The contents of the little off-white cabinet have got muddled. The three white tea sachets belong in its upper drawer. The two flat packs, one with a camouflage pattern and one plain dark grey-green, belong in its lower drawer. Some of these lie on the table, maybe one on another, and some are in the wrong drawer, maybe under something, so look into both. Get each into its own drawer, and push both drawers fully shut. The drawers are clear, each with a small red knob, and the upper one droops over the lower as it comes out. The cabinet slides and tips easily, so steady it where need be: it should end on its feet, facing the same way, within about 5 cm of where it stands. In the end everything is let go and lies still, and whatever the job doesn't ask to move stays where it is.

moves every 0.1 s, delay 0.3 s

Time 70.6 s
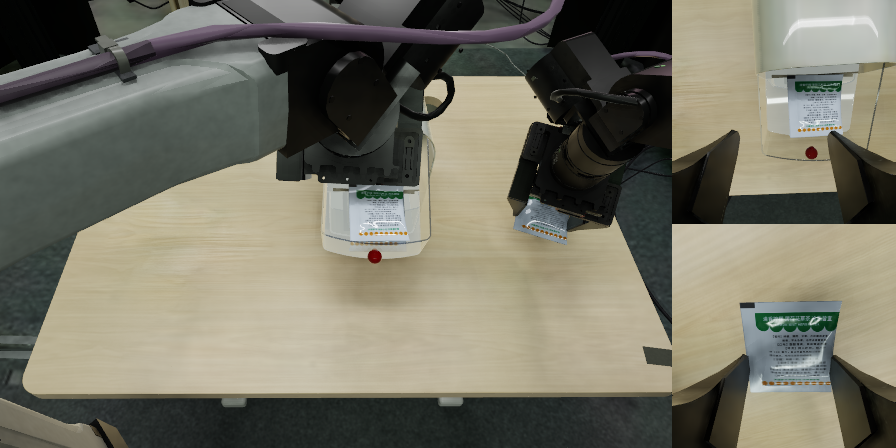C554 R570626345515590542593501464064 L503592336501573569600503496074

R483462480507499499500 L470501488496508498500
R484461482508500500500 L471500488497509498500
R485461480508500499500 L470504486496510498500
R480458476509499499500 L463507485495510499500
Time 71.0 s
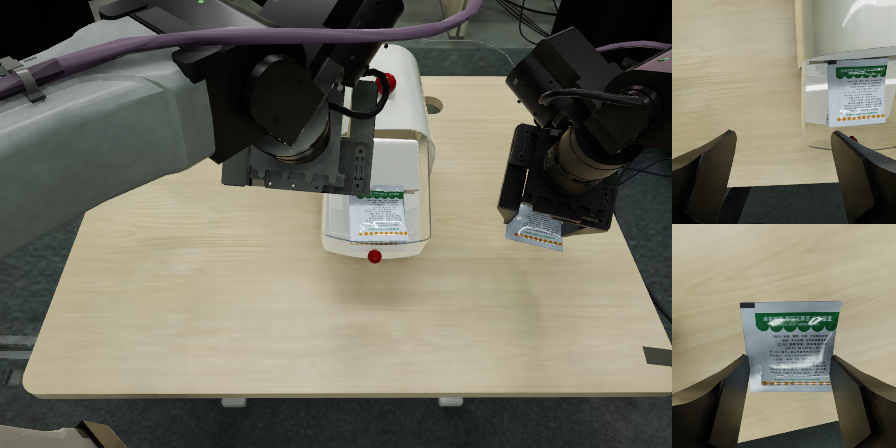C554 R562619337513589544596500472064 L490593334501576565600504493079

R484462480508499500500 L473504487496509499500
R485462483508500500500 L475503487496511498505
R485463483508500500500 L473505486496512498505
R479460481509498500500 L465507485495511498500
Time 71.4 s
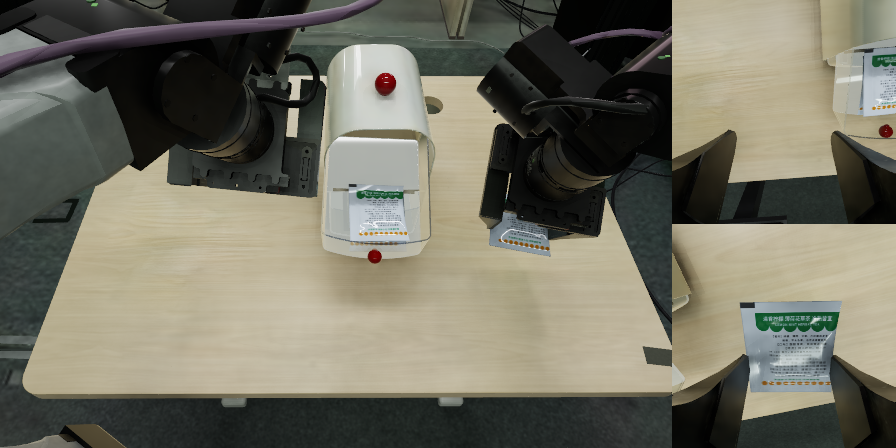C554 R553612331511587549598500478064 L479592332503577563599504491079

R484467484508499500500 L475505485496510498500
R482471491507500499500 L478505485497512498500
R479475497507500498500 L477506484496513498500
R469475499508499498500 L468507484496512498500
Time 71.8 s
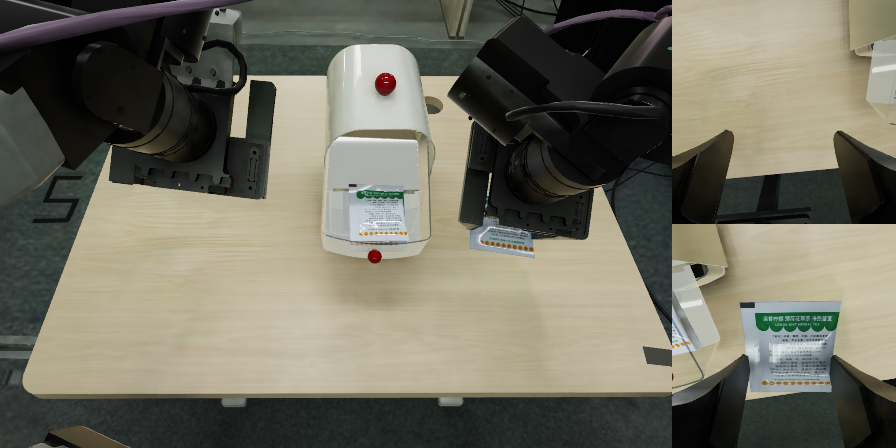C554 R544604326506584554599503485064 L468592331504579561599504488084

R477482498506499498500 L479505486497511497500
R479486503506500497500 L495505488498512497500
R478487509506500497500 L506505490499511497500
R470486513506499497500 L508504491500509496500
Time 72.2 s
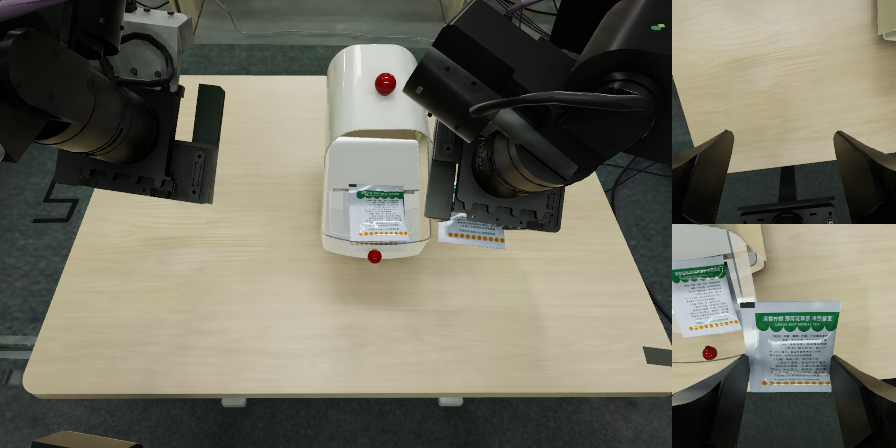C554 R533599325503581558599504490064 L457592329505581558599504485084

R476488509506499498500 L507503492501506496500
R481489507505499497500 L506503493501505496500
R487489506505499497500 L505503493500505497500
R486488508505499497500 L505504493500505497500
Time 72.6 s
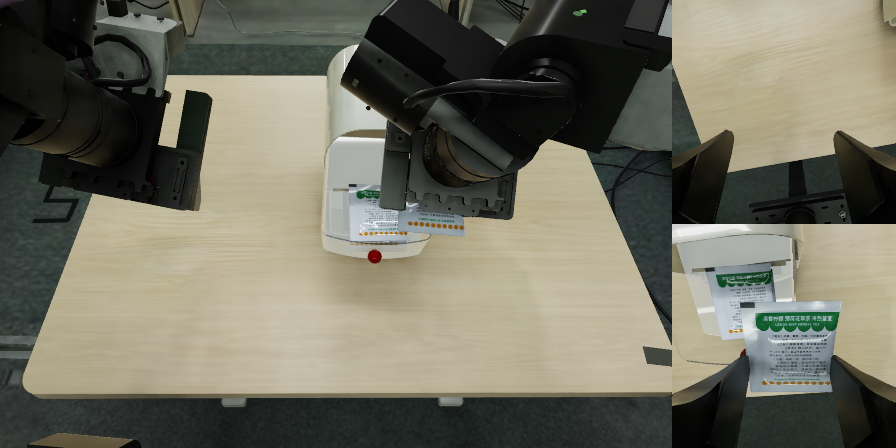C554 R523598329502579561600504492064 L457593328509582556598504479084

R489490505504498497500 L505504493500504497500
R492490504504498496500 L505503494500504496500
R495491502504498496500 L505503494500504496500
R496491502504499496500 L505503494500504496500
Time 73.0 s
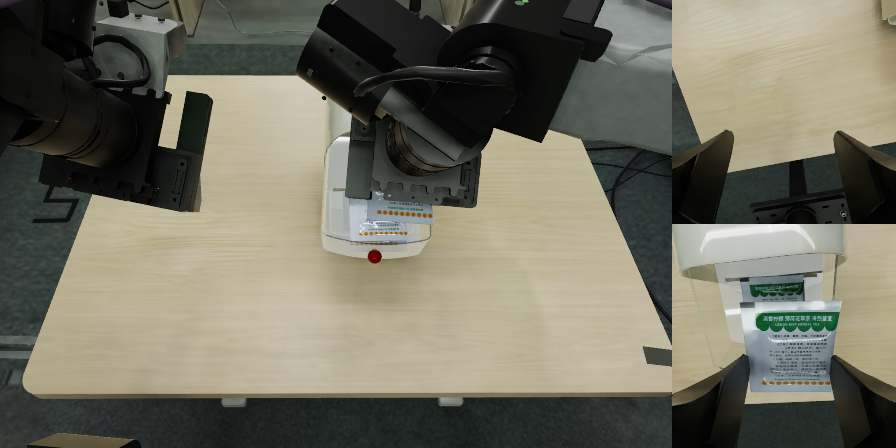C554 R517597332501578562600504493064 L457593328509582556598504479084

R497492502504499496500 L505503494501504496500
R496491502504499497500 L505503494501504497500
R496492501503499497500 L504503495501503497500
R498492501503499497500 L503502497501503497500
